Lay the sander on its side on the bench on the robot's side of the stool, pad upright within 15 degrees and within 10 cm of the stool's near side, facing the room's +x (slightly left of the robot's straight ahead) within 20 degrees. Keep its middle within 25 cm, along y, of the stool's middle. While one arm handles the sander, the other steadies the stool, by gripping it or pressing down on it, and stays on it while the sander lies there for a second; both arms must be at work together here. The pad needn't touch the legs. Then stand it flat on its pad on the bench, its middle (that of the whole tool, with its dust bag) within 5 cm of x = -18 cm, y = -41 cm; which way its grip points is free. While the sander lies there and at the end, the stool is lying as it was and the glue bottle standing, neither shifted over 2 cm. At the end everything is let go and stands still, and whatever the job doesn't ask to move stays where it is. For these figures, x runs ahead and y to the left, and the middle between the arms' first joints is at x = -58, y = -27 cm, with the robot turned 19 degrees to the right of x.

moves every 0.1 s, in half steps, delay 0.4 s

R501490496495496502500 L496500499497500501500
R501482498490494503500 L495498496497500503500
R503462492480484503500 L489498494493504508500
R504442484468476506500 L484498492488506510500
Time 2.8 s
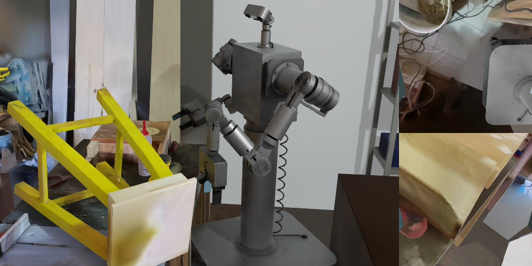C520 R474683796412537468457471586083e597646839 L513682595499600500468499595082e554656605

R506426477462468505500 L476500491484506514500
R507418469456464503500 L470500489481508518500
R509424458454462492500 L466496488474510520500
R509428450453462483500 L461494486468510523500
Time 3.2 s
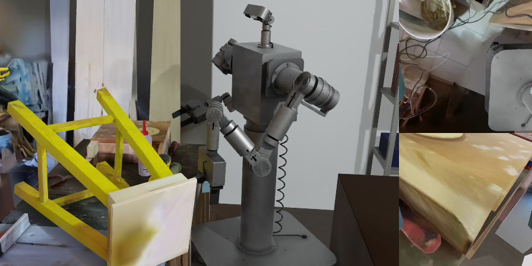C520 R475676793416529455449481584082e594644846 L511682595495600496470502595082e555657605

R512436443456462475500e410502565 L462492488465510521500
R512444438457462467500e403510550 L464488489463510519500
R509454435460466458500 L469482493462512518500
R509462433464468453500 L472476496460512517500
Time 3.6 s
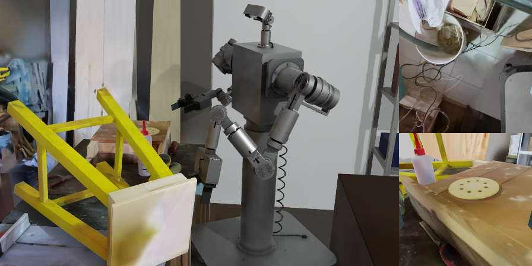C520 R477659785433509426427511568082e582641865 L503682593480596480475515596082e558659604

R511468428465468449500 L477468500459510515500
R508476426469472444500 L484462503458510510500
R504484425474476442500 L489456507459510507500
R504490423477476441500 L490452509461508503500e484504526
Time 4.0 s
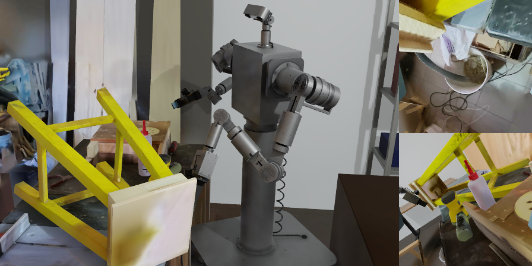C520 R480648770457497410423552536082e561642875 L494678591463582456479538590082e562662603

R503494420481478436500 L492444510462506495500e473500539
R501496422485482435500 L497444514468504488500
R500502419487486436500e435542445 L496440516474504484500
R496504418490488435500 L496436516476504479500e451474535
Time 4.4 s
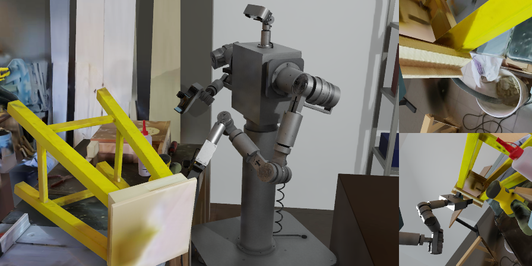C520 R483644754474491404451587505082e539648875 L490669592453562437482564575082e561661603

R494508417495490432500 L495434513484508475500e452472540
R496510418497492433500 L495440515493510472500
R491512418501498432500 L490440511498514471500
R493510419504502431500 L487442508504518472500
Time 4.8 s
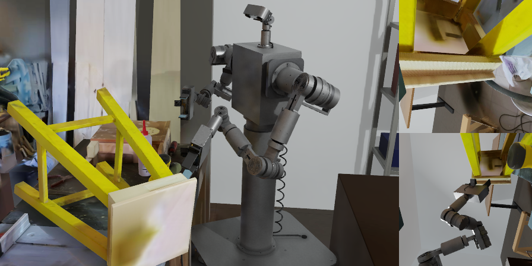C520 R483646736482492402501600492082e523655865 L490657595456550425494582558082e552657609

R496510418508504431500 L486444503509522476500e461456520
R494510421512508432500e474532391 L484448503512526479500e469460516
R493508421514514433500e480526374 L483456505519532483500
R490510422517516436500 L483456500519536490500
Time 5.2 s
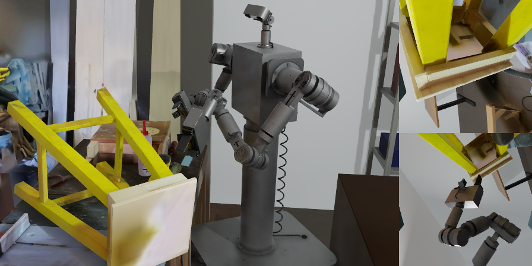C520 R482651719483503401552585494082e513664849 L488645598461555426519583552082e542649614

R490512422522522438500 L485460499518536498500
R487512425528526440500 L487464500520536503500
R483510428534528446500 L491472501518532509500
R476512432543530452500e448424339 L494476500514528516500
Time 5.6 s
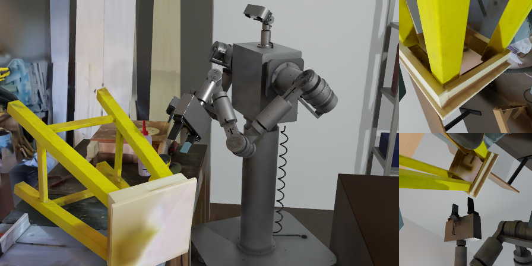C520 R481656702482524405588548495082e509670823 L484635600455568442544573552082e535640615

R475514446545524465500 L497484501510522514500
R475506457540520478500 L500488500507516509500
R482508472528514487500 L500494500506510506500e487502570
R492500482517508493500e463442472 L500494500506504506500
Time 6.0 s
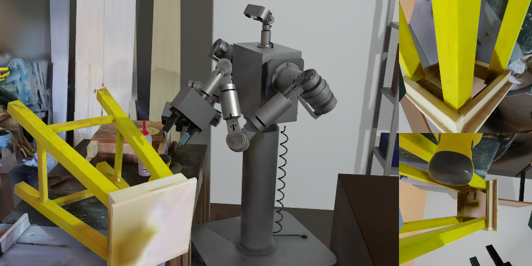C520 R476662687480556420598509482082e502665791 L481628601441573466555568548082e534636613

R496500492508504496500e468466495
R497496501
hold
hold
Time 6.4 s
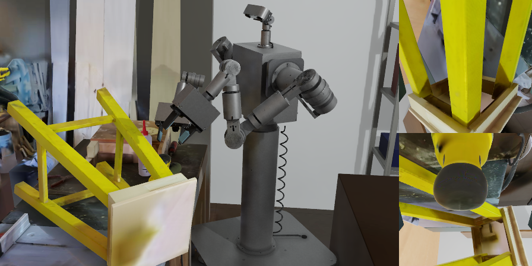C520 R472664679481578440595500470082e495649770 L480626601433570476557569544082e533638623

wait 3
R496510494 L493508495
R493522489500504500500 L486516493
R489544479498506499500 L470532483499502497500
R484560469498506499500e492500510 L456544474e528532459
R484566462e489488502 L454554475e532536454
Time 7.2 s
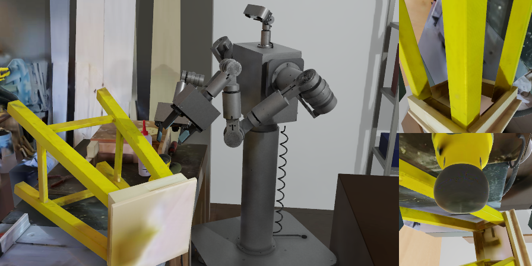C520 R471664679481579442595500469082e491645770 L480626601431569478556570545082e533638625

R480568456 L452558474
R483562458 L456554480
R489552460 L463546485
R491538473e495480485 L474532490e517510472
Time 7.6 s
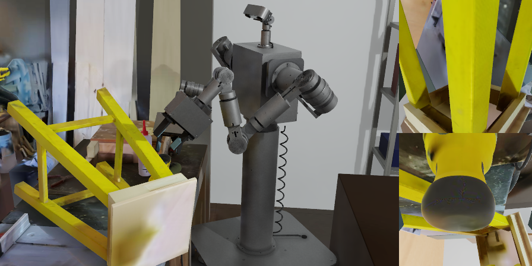C520 R469674672479578442594499465082e492646770 L472633596431569478556570545082e536643621

R495524483e488480493 L483524494e514506467
R493516489 L488516493
R493514491 L489514496
R498508493500500500460 L494508498500500500460
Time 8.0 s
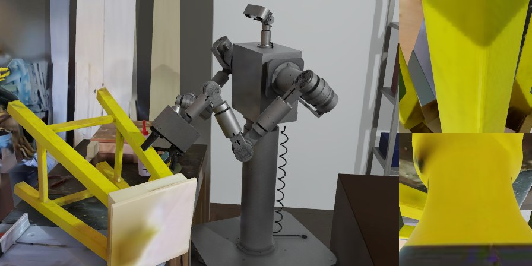C520 R465687664479579442594499465082e494644766 L463643593431569478556570545082e541648618

R501502498500500500460 L498502499500500500460
R500500500500500500460 L500500500500500500460
R500500500500500500460 L501500498500500500460
R500498500500500500460 L500500500500500500460
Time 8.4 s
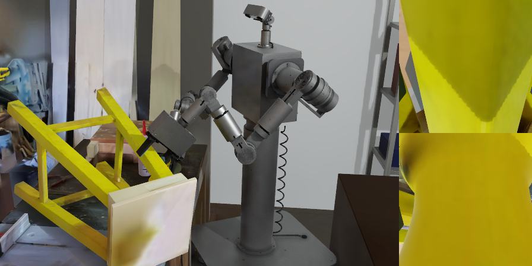C520 R464690662479579442594499465075e493642765 L460646592432569478556570544075e543649614

L500500500500500500460
hold
hold
hold
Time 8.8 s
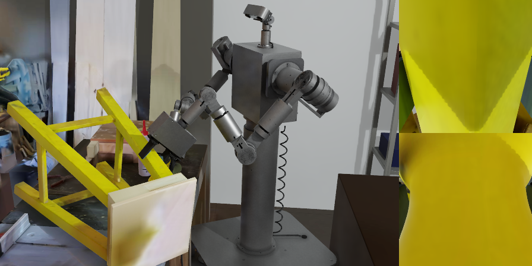C520 R464690661479579442594499465069e493641765 L460647592432570478557569545062e543649614

hold
R500492500
R500484500
R500468500
R498452499
R502452494487496500490e471490521
R502462494477494498490e468508542
R505464491471490498490
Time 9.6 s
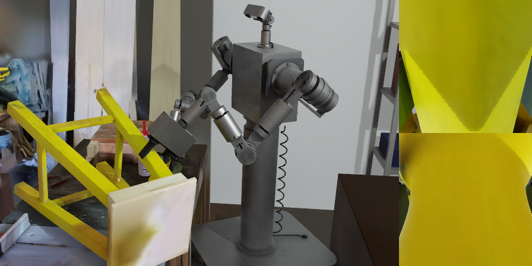C520 R464689663479580444593500464069e492641765 L460647592432570478557569545062e543649614

R510462484464488500490
R520454473460486505490
R528450463462486510490
R524462464471484521490
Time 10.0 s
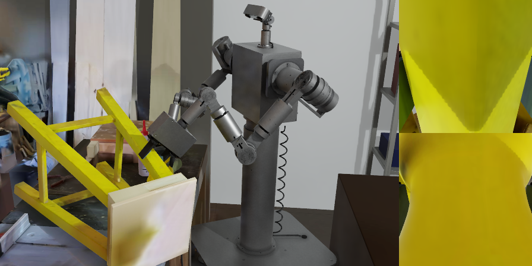C520 R465680661482573434595495468069e488641770 L460647592432570478557569545062e543649614

R519474466478482532490
R513486475488482545490e499502504
R509492482495482554490
R502498490502482558490
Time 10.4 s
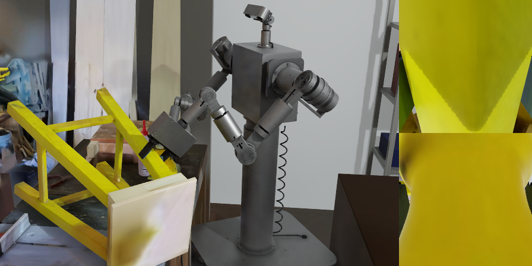C520 R469671654487551415598494481069e489648777 L460647592432570478557569545062e543649614

R500500494506482560490
R497502497511484559490
R496506499512484560490
R497506501515484559490
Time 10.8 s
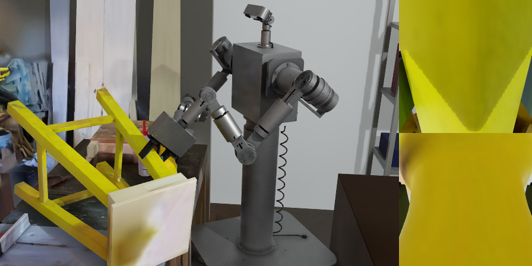C520 R471668649484539409596528495069e489649778 L460647592432570478557569545062e543649614

R496508505517486559490
R495508507519486558490
R497510509522486557490
R497512509522486557490
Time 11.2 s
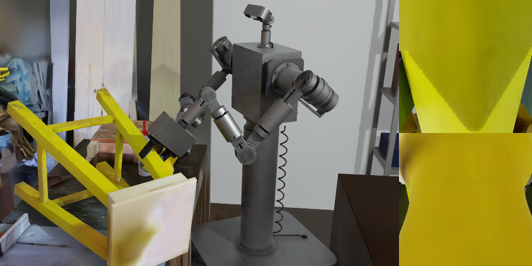C520 R471670649478538410574566511069e487647778 L460647592432570478557569545062e543649614

R498514512524488558490e498492493
R499514515527488554490e501494492
R501516515528488553490
R501516515528486553490
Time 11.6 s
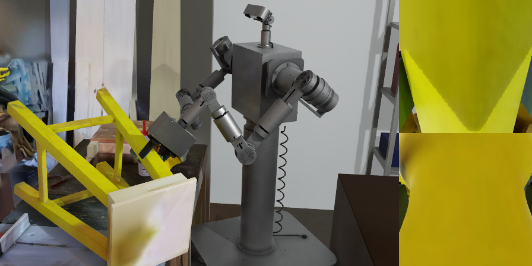C520 R470672651471541414537588529069e484643777 L460647592432570478557569545062e543649614

R498516516530486551490
R500518517532484552490e506498489
R498518516533484550490e513512492
R502524518535486545490
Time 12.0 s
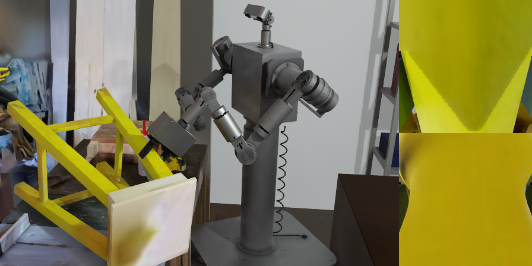C520 R469677655461545420497587550069e483640775 L460647592432570478557569545062e543649614

R500526517536484543490
R500522513531484537490e512508491
R498522510528488529490e518522496
R502530507518494515490
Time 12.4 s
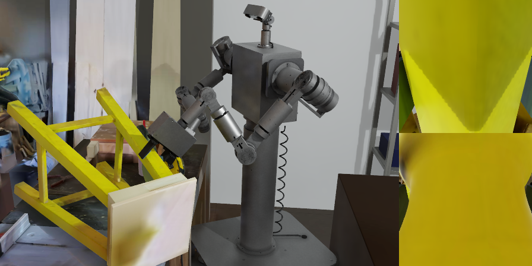C520 R469681659452549427461563567069e484639772 L460647592432570478557569545062e543649614

R501532503509496510490
R500528500502498505490
R500522500e520530509
R500518500e520530509
